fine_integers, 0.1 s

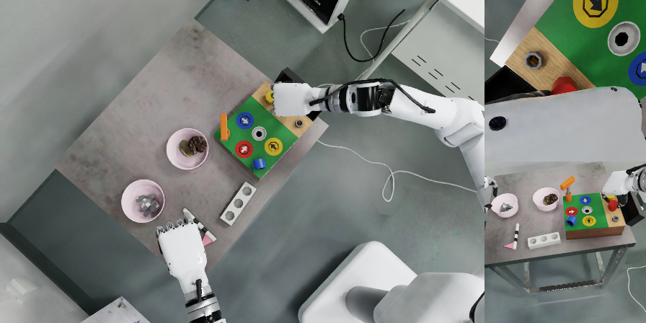R 573 -141 97, 1 2 -100, 67 74 1, 31, tips -39 124 190, -45 173 208, -50 121 152, -70 125 143, -91 131 136. L 509 250 205, 41 -23 -88, 76 -45 47, 25, tips 22 98 202, 22 159 213, 33 118 159, 55 122 155, 77 127 151. Camera 441 145 1001, 12 -11 -99, -69 -73 0
57286,-14078,9670,-11297,-29307,-250,3119,-3920,12406,18981,-4464,17315,20758,-5002,12139,15202,-7022,12483,14305,-9115,13056,13597,50927,24990,20527,23443,13416,3450,2527,2157,9782,20157,2227,15936,21341,3304,11813,15922,5485,12186,15468,7660,12664,15085

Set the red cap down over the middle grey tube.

57170,-14160,9609,-11284,-29274,-113,0,-3922,12391,18985,-4463,17327,20758,-5002,12139,15201,-7021,12483,14302,-9114,13056,13597,50930,24991,20504,23435,13440,3458,2952,2161,9860,20148,2229,15865,21327,3304,11813,15921,5485,12186,15467,7660,12664,15085
